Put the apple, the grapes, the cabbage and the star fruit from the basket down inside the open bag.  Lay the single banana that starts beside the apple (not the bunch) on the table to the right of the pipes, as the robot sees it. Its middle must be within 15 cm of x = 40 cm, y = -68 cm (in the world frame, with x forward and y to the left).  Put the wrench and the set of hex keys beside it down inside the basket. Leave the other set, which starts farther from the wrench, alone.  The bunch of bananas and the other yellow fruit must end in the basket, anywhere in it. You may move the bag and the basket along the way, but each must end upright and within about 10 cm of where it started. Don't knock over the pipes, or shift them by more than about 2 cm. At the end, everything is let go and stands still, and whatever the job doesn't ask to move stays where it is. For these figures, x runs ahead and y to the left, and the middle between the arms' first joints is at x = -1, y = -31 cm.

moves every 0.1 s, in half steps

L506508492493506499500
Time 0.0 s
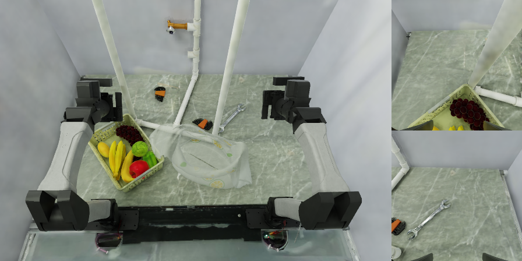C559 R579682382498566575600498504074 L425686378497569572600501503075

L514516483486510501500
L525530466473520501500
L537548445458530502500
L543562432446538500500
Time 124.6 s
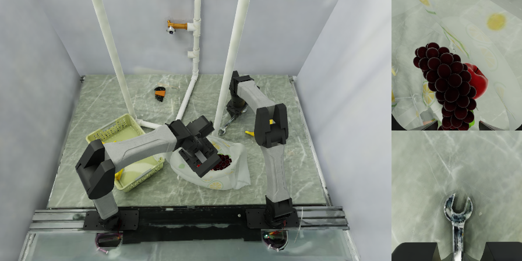C559 R555737411525595519575493434014 L509710354537593509426535443061

R534382486503494505490 L497502497
R531360494512494510490 L492490491
R525348495519490515490 L487478484499498504500
R523340488520488519490 L480464476498498506500
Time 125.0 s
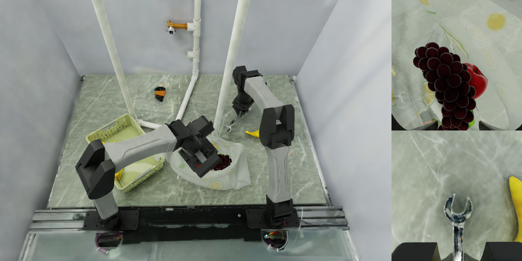C559 R560727410523595520576495435014 L509710354536593508426534443061

R524336480524486522490 L471452469497498507500
R518372481519488518490 L476450473498496506500
R516384467516486518490 L466422462497496507500
R514394457514484521490 L457394452497494507500
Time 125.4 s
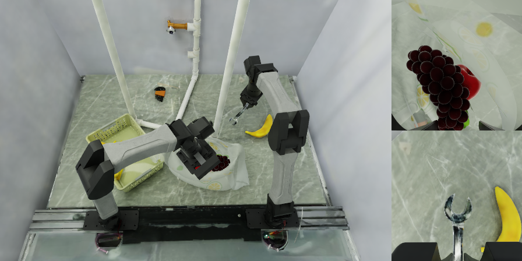C559 R563711409516594529577507437014 L506708350531595504424528442061

R512390448515482525490 L452356438499494504500
R514374447523482529490 L447334429502494504500
R507388462524484522490 L452372445502494504500
R503388461525482523490 L470380455499486492500
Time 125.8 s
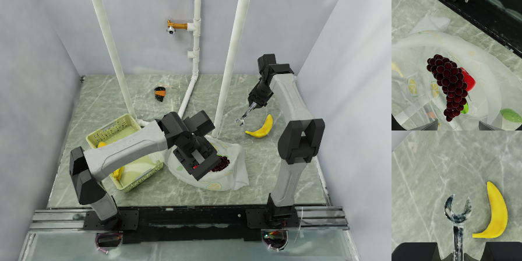C559 R566700402505594534579517441014 L505689342534594505424530442061

R497392456528480525490 L486384463495476481500
R495394442527480530490 L497394472490466471500
R499384438532480531490 L502410478488462464500
R494380441536480532490 L495440481479458465500
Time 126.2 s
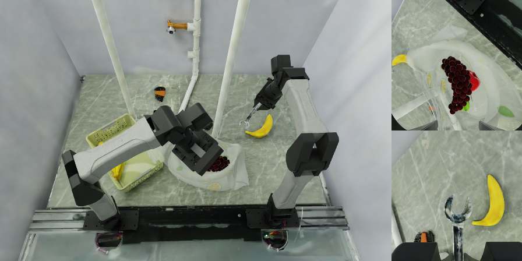C559 R567691393492591541579530446014 L505678340543590507437535431061

R488384442539478531490 L499450486476458463500
R481394441539476531490 L505452494474456459500
R478402441537476530490 L507458498474456459500
R475406441537476530490 L510460498473458457500
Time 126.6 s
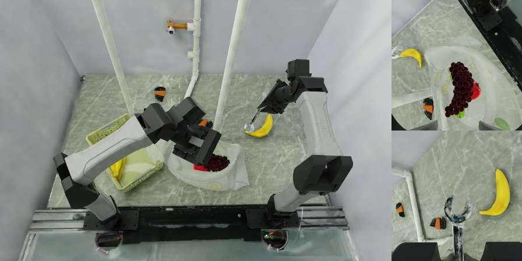C559 R567680383478584550576547456014 L506675341555583507459534415061

R473408442539478531490 L513460497473460457500
R469410439539478531490 L514458499471462456500
R468412438539478531490 L514456499470464455500
R467412439540478530490 L515456497470464455500
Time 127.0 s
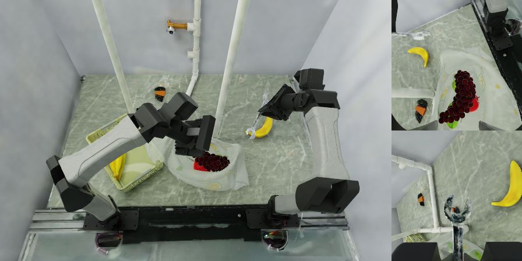C559 R564673374464573557571562466014 L507674342566575507481525405061

R464416440540478530490 L515456497468466456500
R461420440540478530490 L515452497467468455500
R460422442540478530490 L514452499467468455500
R459422443540480530490 L510450498464470455500
